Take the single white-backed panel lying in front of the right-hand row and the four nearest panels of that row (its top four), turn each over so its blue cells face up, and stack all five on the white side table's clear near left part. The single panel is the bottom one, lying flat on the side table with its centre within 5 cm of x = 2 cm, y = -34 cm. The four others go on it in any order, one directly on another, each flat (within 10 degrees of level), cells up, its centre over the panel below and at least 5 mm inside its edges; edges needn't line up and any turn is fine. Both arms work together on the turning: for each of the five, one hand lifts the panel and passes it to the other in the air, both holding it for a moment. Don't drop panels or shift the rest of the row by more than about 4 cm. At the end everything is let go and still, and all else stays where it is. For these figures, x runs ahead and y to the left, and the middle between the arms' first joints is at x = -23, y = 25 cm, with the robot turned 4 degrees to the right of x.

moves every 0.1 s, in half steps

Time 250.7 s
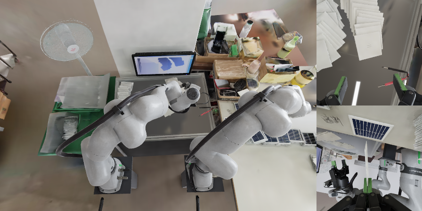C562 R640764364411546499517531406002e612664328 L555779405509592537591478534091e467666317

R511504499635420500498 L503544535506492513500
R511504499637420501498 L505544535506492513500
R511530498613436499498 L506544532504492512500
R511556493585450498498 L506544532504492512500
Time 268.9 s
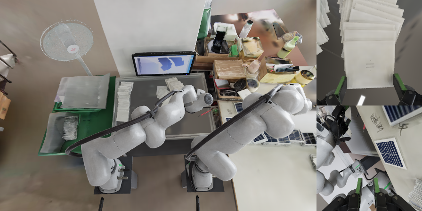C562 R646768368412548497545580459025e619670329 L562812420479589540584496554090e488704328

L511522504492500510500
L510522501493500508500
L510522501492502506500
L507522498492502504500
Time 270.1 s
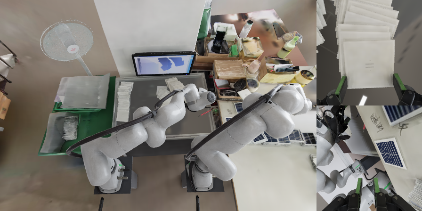C562 R646768368412548497545580459025e619670329 L563812421476589538584499555089e489710329

L501522492495502502490
L500500500500500500490
hold
hold
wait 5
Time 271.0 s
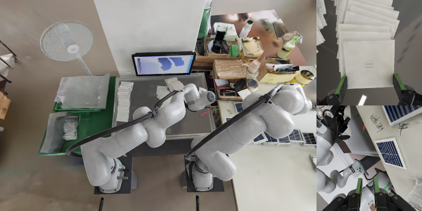C562 R646768368412548497545580459025e619670329 L563812422477590538583498555089e489710329

hold
hold
hold
R500500500464520500500 L501492498
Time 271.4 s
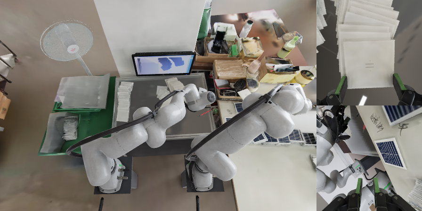C562 R646768368412548497545579458025e619670329 L563812422476589538584499555089e489710329

R500500500427540498500 L501480498499502497490
R499500502396556496500 L503460492498506493490
R501502504381564495500 L505440487499510491490
R499504508379566496500 L505418468496514486490
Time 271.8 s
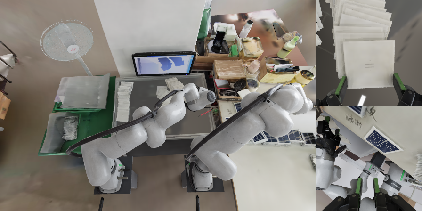C562 R646767367412548495530547417025e618670330 L566809422481590540585496552089e488707328

R499506510379568496500 L502406450495518484490
R501508511410552498500 L495422447494514487490
R501510511416548498500 L494426432492516487490
R502510511414550498500 L498430421491520484490
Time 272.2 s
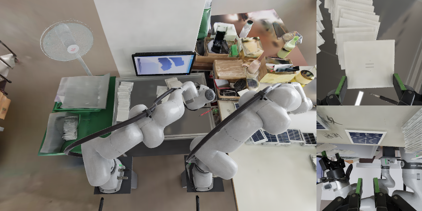C562 R646767367412548495506501400025e616670333 L568798418491591540589489545089e486695325

R502510511418548499500 L501436418491520482490
R504510512416548498500 L502432410492522480490
R504510512412550497500 L501430405493526478490
R506510513414548498500 L501430405493526478490
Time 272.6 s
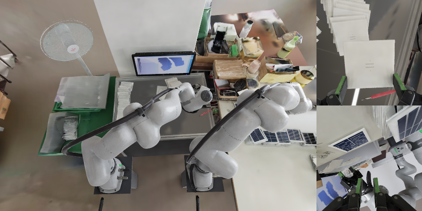C562 R646767367412547495486465407025e615671335 L572791411503592539591482537089e481684322

R479506529429540497500 L498434406493528478490
R453504543446532498500 L498436408493528477490
R430502554456526500500 L498440413493528477490
R439502542470520500500 L491454433493520483490
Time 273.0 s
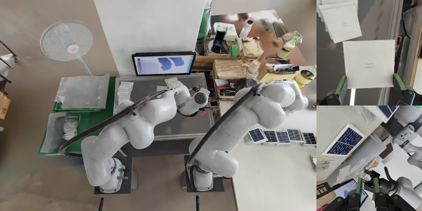C562 R640767372412546493473437427025e612671338 L575783399520591536592470524089e474674319

R431500540473520499500 L490458442493520483490
R429498541472522497500 L495458447494520481490
R419496546468526495500 L500456445495524479490
R410494552468526493500 L497456453495524479490
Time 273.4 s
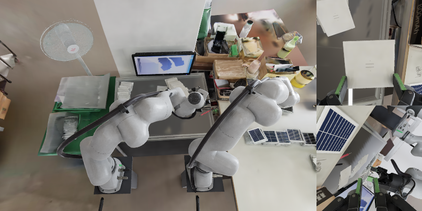C562 R632766377411545492469428437025e607669339 L576779395530590532592463517089e470669319

R406494552467528493500 L495458458494522481490
R406494552467528493500 L493460464496522482490
R433496536477524494500 L491466471498516489490
R433496536476524496500 L491472476499512491490
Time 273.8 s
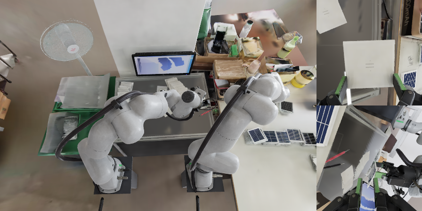C562 R619765384411546491464420452025e600664338 L577776392541587526589456509089e464667322

R432498538474526495500 L493474477499510491490
R421498545470528496500 L497474478499510491490
R411496550468526495500 L495476479498508493490
R406496552468526495500 L493478483499506496490
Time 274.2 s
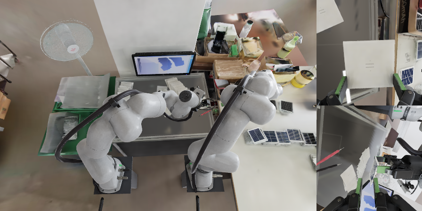C562 R609764389411545492459415467025e596662337 L577774391545586524588453506089e462666324

R410496552470526496500 L493480483
R433498540476522496500 L495480484
R444498534480522495500 L495482484
R454498529482520496500 L495482484
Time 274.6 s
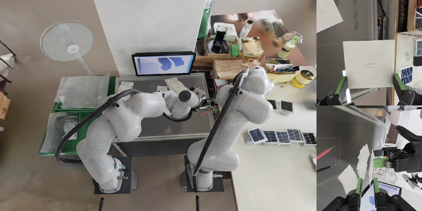C562 R598762395411546492456412481025e591660336 L576774390545586524588452505089e462665324

R457498527484520497500 L494484487
R459500526486518497500 L494488492
R462502523488516498500 L497494497
R468502521490516499500
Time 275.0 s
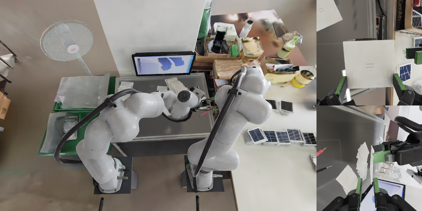C562 R593762398411546492455411490025e589658335 L576772389546586523587452505089e460664323

R472504520491514497500
R475504519491514497500 L502504501
R475502519492514497500 L504502501
R475502519492514497500 L504502501
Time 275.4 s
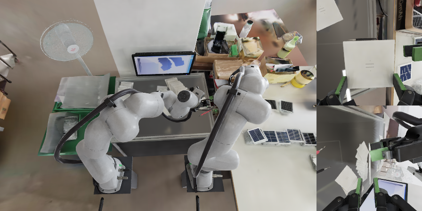C562 R590761400411546492455411494025e588658335 L575772388546586523587452505089e460664323

R480502516494512498500 L504502501
R485504514496512499500 L504502501
R490504511499510497500 L504502501
R492506510499510497500 L504502501
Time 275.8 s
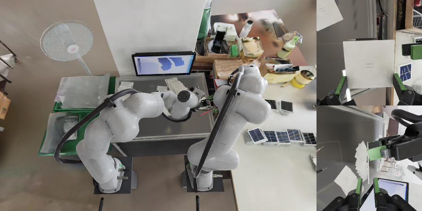C562 R589761400411546492454411496025e587658335 L575772388546586523587452505089e460664323

R492504510499510497500 L504502501
R492504510499510497500 L504502501
R493502508499508497500 L504502501
R494502504 L504502501
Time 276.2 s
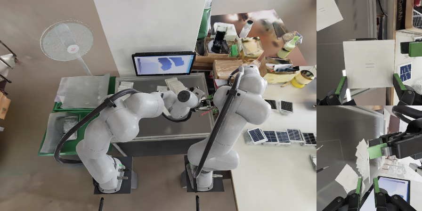C562 R588762401412547495453412498025e587657334 L575772388546586523587452505089e460664323

L504502501
L504502501
L504500501
L504500501
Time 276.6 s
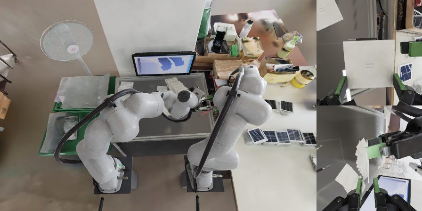C562 R588762402412547496453412499025e587657333 L575772388546586523587452505089e460664323

L504500501
L504500501
L504500501
hold
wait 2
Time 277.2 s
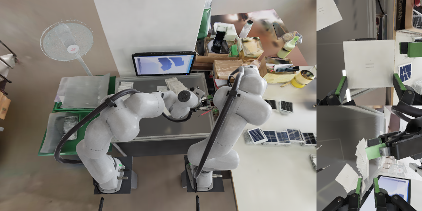C562 R588762402412547496453412499025e587657333 L576772389546586523587452505089e460664323

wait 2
R494506500
R485510499
R473518499
R461522497499502502500
R454526497
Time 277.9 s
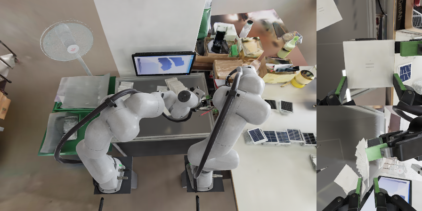C562 R584764402412547496453412499025e586657333 L576772389546586523587452505089e460664323

R453526494
R468516495
R480508495
R493500495504502499475
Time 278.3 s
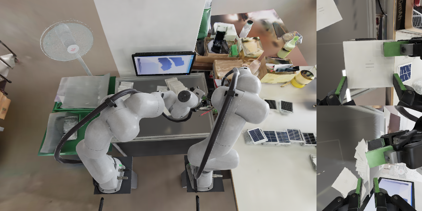C562 R580767402412546496454411500025e585657334 L576772389546586523587452505089e460664323

R498498495504502499475
R498496495504502501478
R498494495504500501488
R501498496
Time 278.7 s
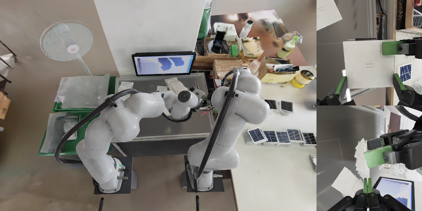C562 R579767402412547497453412500002e585656333 L576772388546586523587452505089e460664323

R501496496 L499496502
R499498496
R499498496
R499498496 L497498501500500500514
R499498496
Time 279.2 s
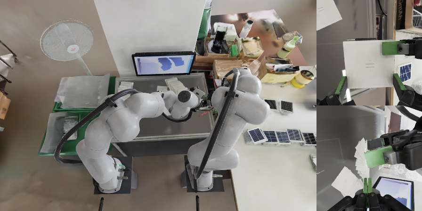C562 R579767402412547497453412499002e585656333 L576772388546586523587452505089e460664323

R499498496 L497496501
R501498496 L496494501
L495486496
L492480493
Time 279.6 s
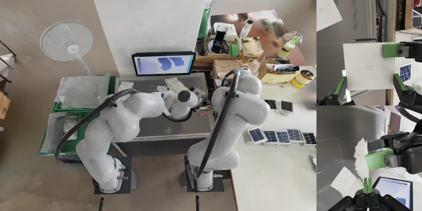C562 R579766401412547497454411498002e585656332 L576772389546586523587452505091e460664323

L479470493501496504500
L467462491502494507500
R524492498511492499498 L458460492501490511500
R550480496523486502498 L449464489501488515500
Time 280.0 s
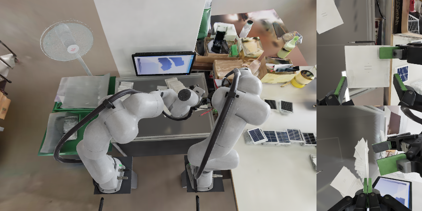C562 R580766401411546498454411497002e585656332 L575768390546585525587452506091e459662321

R577472486532480500498 L444478491500488517500
R598466481536478500498 L444488496500488517500
R582474484528482499498 L453498494500490513500
R581482479528480499498 L456504498500490513500
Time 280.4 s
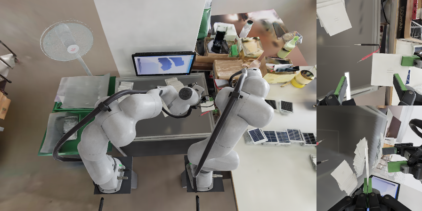C562 R591761398411546500456413477002e588656331 L570764392539587529589456511091e457660317

R581488475530478498498 L458508500500490513500
R574492475528478499498 L460510499502490513500
R583496469528478499498 L461510501502490513500
R587498462528476499498 L463510504502490513500
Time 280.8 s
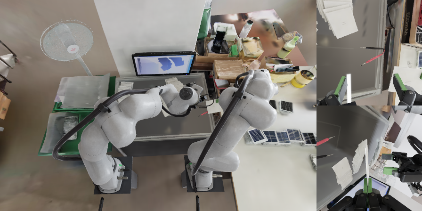C562 R601759393411546500458419459002e592656330 L567765394534588532590460515091e457659316

R588502460528476499498 L465510505500492513500
R592504455528476499498 L467510510500492513500
R592506454528476499498 L470512513500492513500
R593508452528476499498 L474512514502490513500
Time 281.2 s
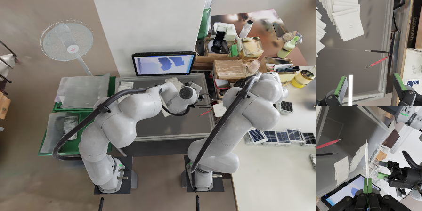C562 R611758387411546500462426445002e595657330 L563766396530589533591463518091e457659316

R594510450528476499498 L477516517502490513500
R592514447528476499498 L481518519502490513500
R590516448528476499498 L483522519502492513500
R590518447528476499498 L486528523502492513500
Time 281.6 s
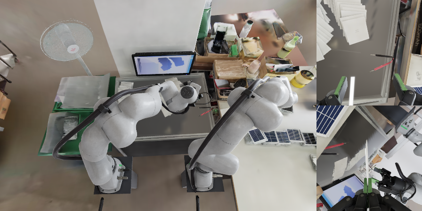C562 R624759377411546500468438428002e601660331 L560766399525590535592467522091e458659316

R591520445528476499498 L487532525502492513500
R585520449525476500498 L489534526502492513500
R583524448525476500498 L491536526502490513500
R586526447527476501498 L492536529502490513500
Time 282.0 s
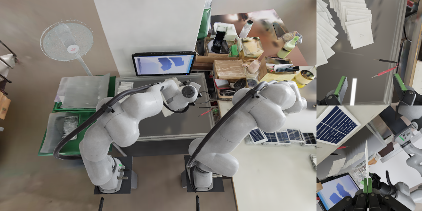C562 R635761369411547500474451417002e607663331 L558770402520591536592470526091e460661317

R574526456523478500498 L493534525502492511500
R554518472555462500498 L495536528504490512500
R534512488587444500498 L493540532504490514500
R519506500614428501498 L493546533504488514500
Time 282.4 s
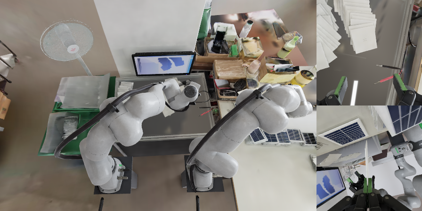C562 R641764364412547500486474405002e611666331 L557773406515591537592473529091e462663319

R513504505626422501498 L495548534503488516500
R513502505633422501498 L496552535504488514500
R514502503635422500498 L496552535504490514500
R515500501638424499498 L499552534504490514500
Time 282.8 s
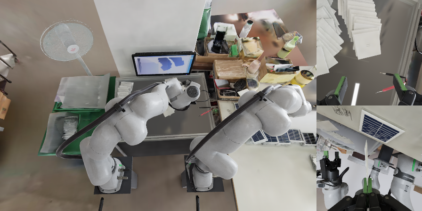C562 R641764364411545498522540411002e613666329 L556778410509592539591477534091e467668321

R515500501638424499498 L498552531504490514500
R516528497611438496498 L500550530504490514500
R515556494584452495498 L501550528504490514500
R511582491565462495498 L501550528504490514500
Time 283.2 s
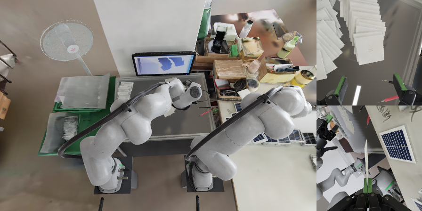C562 R642766363411546498544583465002e616666327 L556785414503592540590481538091e471673323

R506598489556466498498 L501552528504490514500
R503600491551468499498 L502552526504490514500
R501596492549470500498 L502550524504490512500
R502578494534478499498 L503550522504492512500
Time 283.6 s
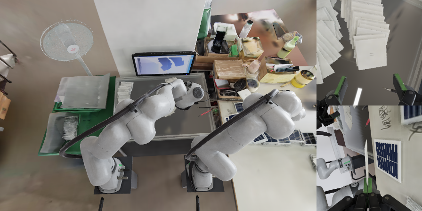C562 R641778362411546498546589494002e619670328 L556791417498592540589484542091e476679325

R505560498520484498498 L504548520504492512500
R506542500510490497498 L504546520504492512500
R506530502504494495498 L502546518504492512500
R508524501502496494498 L502544518504492512500
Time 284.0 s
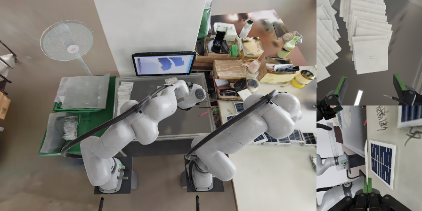C562 R640783361411545498545589501002e621672329 L557795419494591541589486544091e479683326

R508520501502496494498 L503544516504492512500
R508518501501496496498 L503542516505492510500
R506518500 L502542513503492510500
R506516500 L500540513503494510500
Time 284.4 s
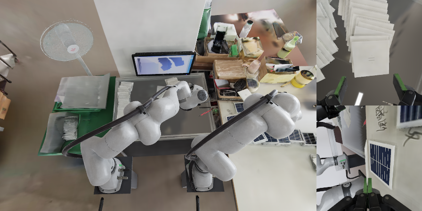C562 R640784361411546498546589501002e621672329 L558800420490590541588488547091e482689327

R506516500 L501538511503494510500
R506514500501496498523 L501536511503494510500
R504510499501498498523 L501534509503494510500
R510512501501498498521 L499532508503494510500
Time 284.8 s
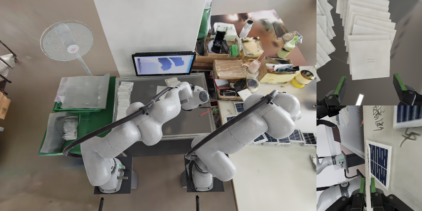C562 R641786361412547497547588502018e622672329 L559804421487590542587490548091e484693327

R515512501500500500511 L500532506501494509500
R523512502 L498530506502494507500
R530512504 L498528506502494507500
R539510505 L496526505502494507500
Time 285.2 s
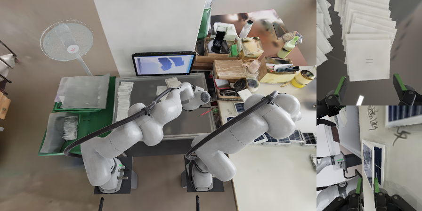C562 R643788361412548498548588502025e623674329 L560806422485589542586491549091e485696328

R545506505 L494524504502496507500
R549500506 L495522502500496506500
R551494505 L493520502500496506500
R548462508484506503500 L493516502501496504500
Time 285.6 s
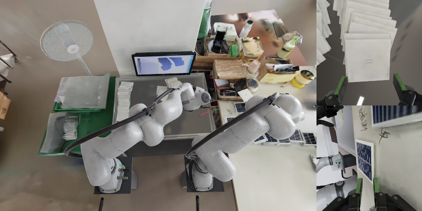C562 R648789361413549498549587502025e626677330 L560807422484589543586492550091e486698328

R545434511469512504500 L491516501
R532438511470512502500 L492514499
R513430517468514502500 L492514499
R495432520468514502500 L492512499
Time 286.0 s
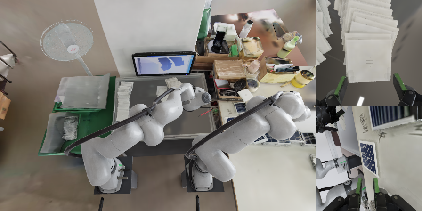C562 R653782363412548498548587489025e627678329 L560808422483589542586492551091e486699328

R485428520468514502500 L496510501
R481430523472512501500 L497504501
R483440519478510501500
R481448517478512501500
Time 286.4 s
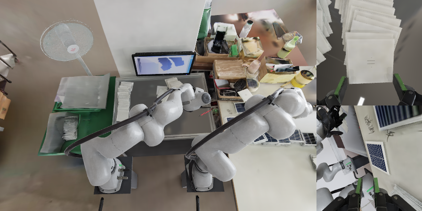C562 R652776365412548496548585478025e624675329 L559810422482589542586493551091e486700328

R480454514478512501500
R478458514478514501500
R478460516480514502500
R476462515482514502500
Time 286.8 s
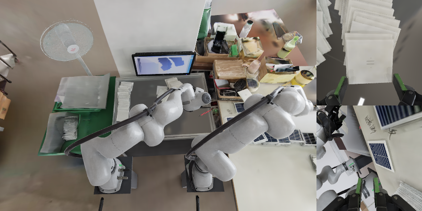C562 R651773366413549495548583471025e623674330 L559809422482589543586493551091e486700328

R474462514482514502500
R472462514482514502500
R475464512486512504500
R477468511490510503500
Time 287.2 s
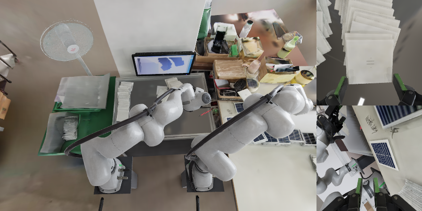C562 R650771368413549495547580464025e622673330 L559809422482589543586493551091e486700328

R480472508492508504500
R481476506494508504500
R481476506494508504500
R483476507495508502500
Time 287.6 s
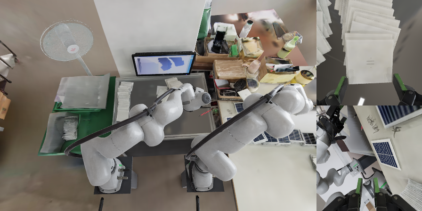C562 R649770368412548495546580462025e621672330 L559809422482589543586493551091e486700328

R485480506496506501500
R490486505
R493492502
hold
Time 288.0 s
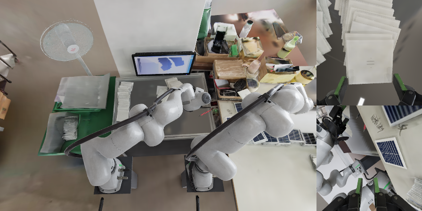C562 R648767369412548496545580460025e619671330 L559809422482589543586493551091e486700328

hold
R503504499
R504504501
R504504501
R504504501
R504504501
R504504501
R504504501
R504504501
R504504501
R504504501
R504504501
R504504501
R504504501
R504502501
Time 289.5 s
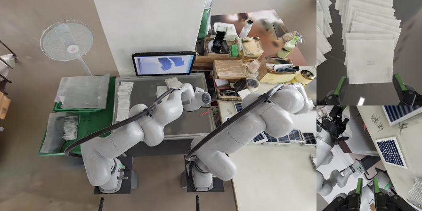C562 R647767368412548497545580459025e619670330 L559809422482589542586493551091e486699328

R504502501
hold
hold
hold
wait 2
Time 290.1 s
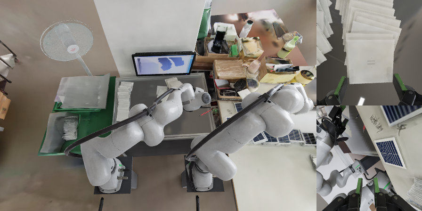C562 R648768369412548497545579459025e619671330 L559809422482589542586493551091e486699328

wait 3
L500504500
L498510499
L497514501
L497516501502502501500
L499518504
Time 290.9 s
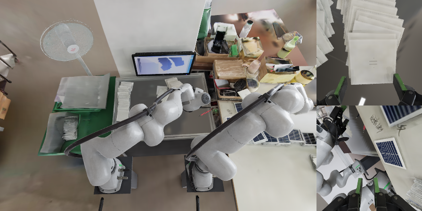C562 R648768369412548497545580459025e619671330 L558810422481589542586494551091e486699328

L502518507
L504516508
L506514508
L510514508
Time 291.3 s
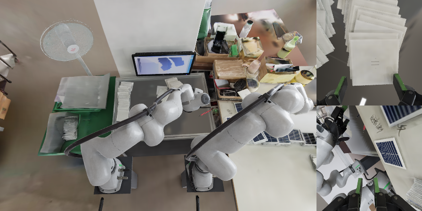C562 R648768369412548497545580460025e619671330 L557811422481589542586495551091e486699328

L515514505
L519516507
L520516509
L521518514
L521518518
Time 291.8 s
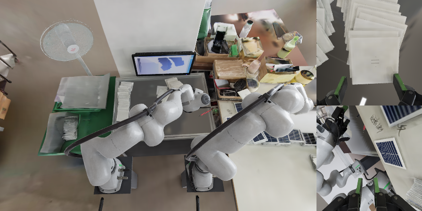C562 R648768369412548497545580460025e619671330 L558811421481589542586495551091e486699328

L523518519504498499500
L524518521
L523518520501496503500
L521520520500496506500
